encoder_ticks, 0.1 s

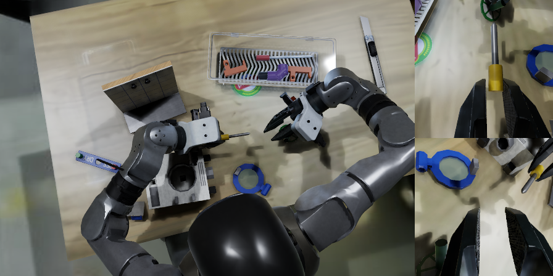R joints -29 -83 57 20 42 -67 66, 174 -176 79, -7 84 -54, 85 34 41, 21. L joints -60 31 -50 -7 -22 37 -61, 216 -75 76, -24 -74 -63, -95 32 -1, 12. Camera 100 19 931, 15 -8 -99, -46 -89 0
1720,1099,2692,2272,2529,1280,2794,21,1365,2400,1480,1969,1797,2468,1352,12

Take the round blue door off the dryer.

1740,1092,2678,2310,2518,1237,2771,22,1336,2351,1454,2006,1817,2490,1372,0
